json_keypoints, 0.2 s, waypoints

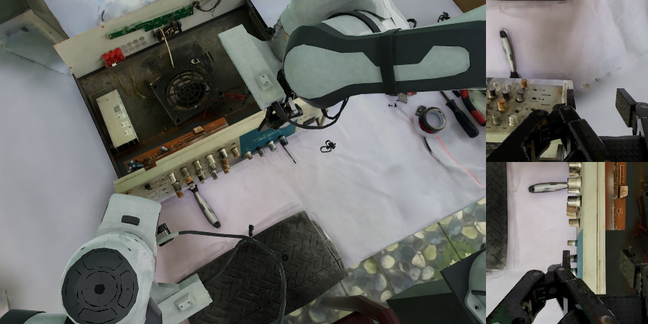R 470 -63 197, -5 39 -92, 100 6 -3, 54. L 339 225 199, 27 3 -96, -12 99 0, 46. Camera 168 108 974, 28 -14 -95, -43 -90 0
{"right": {"points": [475.7, -109.5, 307.8, 433.0, -65.3, 198.3, 506.9, -61.2, 196.2]}, "left": {"points": [306.7, 220.8, 314.4, 334.8, 257.3, 198.8, 342.6, 192.0, 198.8]}}

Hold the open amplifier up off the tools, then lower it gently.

{"right": {"points": [475.8, -109.5, 301.9, 433.3, -61.9, 193.8, 507.1, -59.9, 190.9]}, "left": {"points": [309.0, 217.8, 312.8, 335.0, 254.1, 196.7, 343.2, 189.5, 196.6]}}
